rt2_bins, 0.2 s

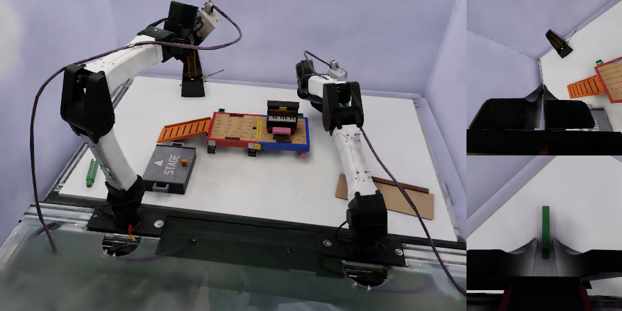R 621 -248 21, 59 -64 -50, -74 -67 -2, 40. L 391 240 332, 93 15 -34, -13 -72 -68, 0. Camera -714 -79 863, 77 11 -63, 14 -99 0

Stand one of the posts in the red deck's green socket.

0 128 128 128 128 128 128 141 128 128 128 128 128 128 255
